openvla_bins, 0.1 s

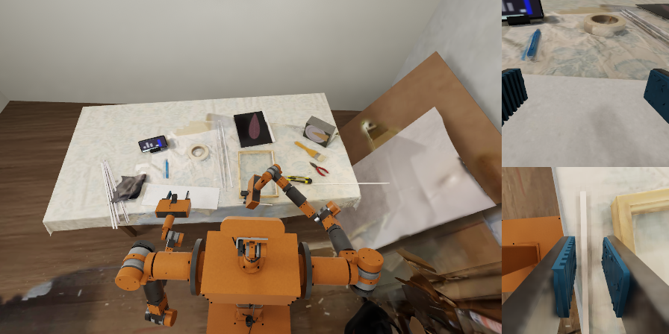R -26 185 1452, -35 49 80, 9 -83 55, 19. L -388 145 1417, 0 -56 83, 100 0 -1, 88. Camera 1348, 1 -54 -84

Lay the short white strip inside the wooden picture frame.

128 128 129 128 128 128 53 128 128 128 128 128 128 255
